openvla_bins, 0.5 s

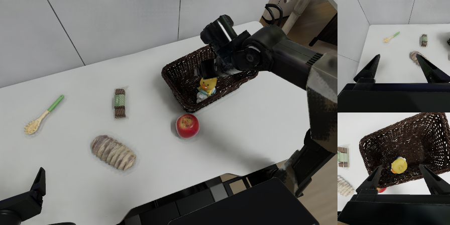R 131 -129 633, -13 -7 99, 97 -22 11, 91. L -320 142 440, -28 -52 81, 95 -29 14, 91. Camera 677, 0 -43 -90

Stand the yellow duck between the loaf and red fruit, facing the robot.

128 143 161 126 127 125 239 128 128 128 128 128 128 255
